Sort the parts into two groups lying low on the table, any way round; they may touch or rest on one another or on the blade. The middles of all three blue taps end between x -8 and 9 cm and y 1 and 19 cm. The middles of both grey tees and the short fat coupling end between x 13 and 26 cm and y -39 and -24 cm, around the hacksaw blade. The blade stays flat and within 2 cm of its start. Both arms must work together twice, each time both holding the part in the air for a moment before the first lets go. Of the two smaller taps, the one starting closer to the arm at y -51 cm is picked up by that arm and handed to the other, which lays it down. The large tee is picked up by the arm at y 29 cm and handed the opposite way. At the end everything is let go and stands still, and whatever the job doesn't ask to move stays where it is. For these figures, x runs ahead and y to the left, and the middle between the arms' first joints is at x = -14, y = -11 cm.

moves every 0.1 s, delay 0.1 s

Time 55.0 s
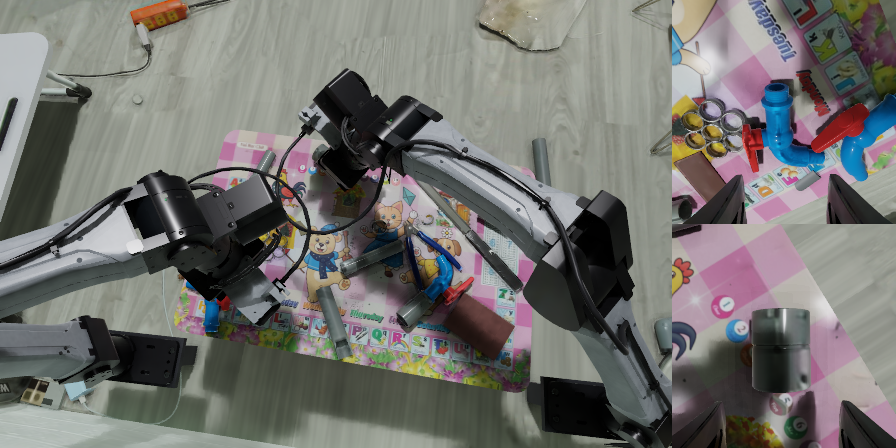C573 R492669329467590528564500577056 L455656278499600499433499426041

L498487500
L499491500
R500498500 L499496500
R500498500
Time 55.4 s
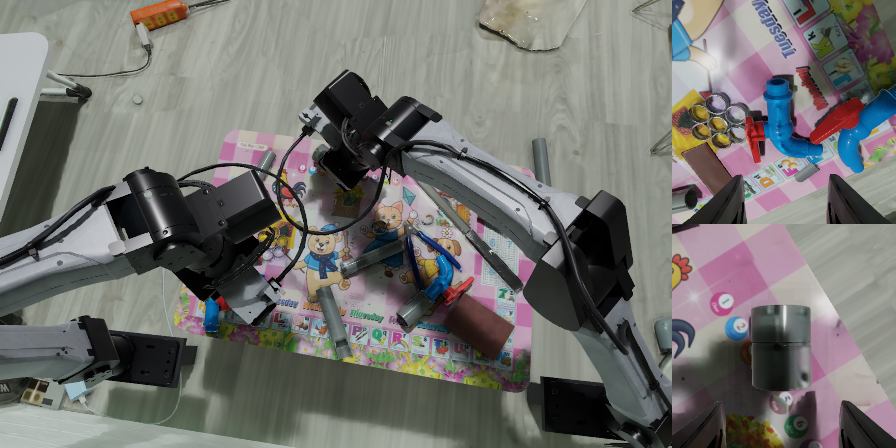C573 R492670329468590528564500577056 L455652277500600500433500426041

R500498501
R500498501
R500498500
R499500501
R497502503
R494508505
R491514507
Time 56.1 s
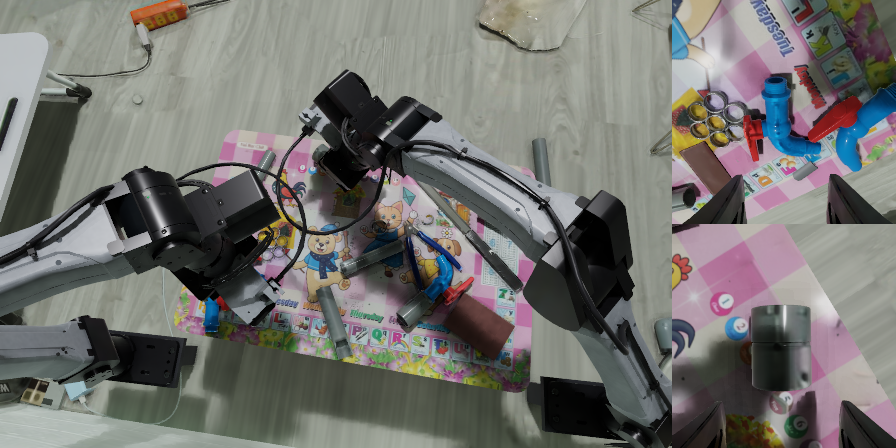C573 R492670329467590528564500577056 L454652277500600500433500426041

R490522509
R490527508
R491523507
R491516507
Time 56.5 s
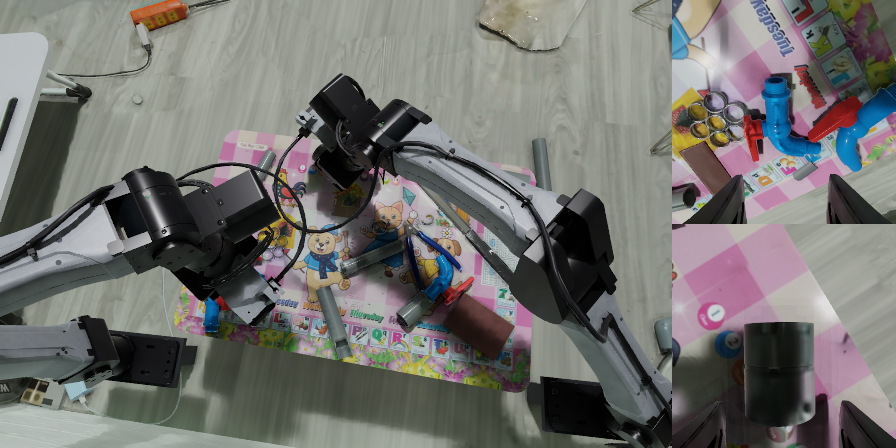C573 R490675331468591527564500577057 L454652277500600500433500426041

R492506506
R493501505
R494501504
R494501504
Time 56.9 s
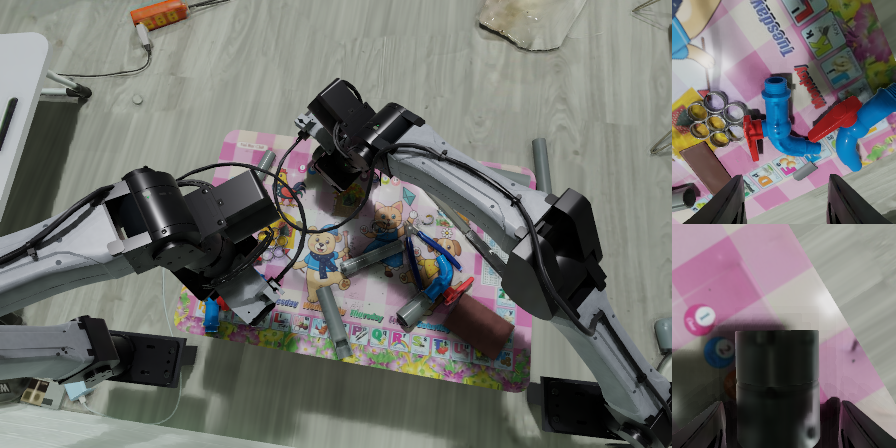C573 R490678331469591526564500577057 L454652277500600500433500426041

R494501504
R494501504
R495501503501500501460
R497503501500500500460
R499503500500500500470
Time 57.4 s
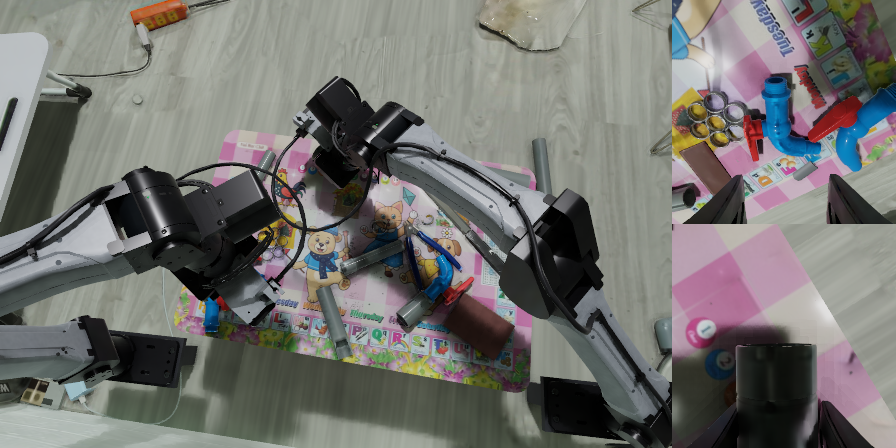C573 R489678333467590528564500577036 L454652277500600500433500426041

R500502499500500500473
R500502498500500500473
R501503498499500499473
R501503497
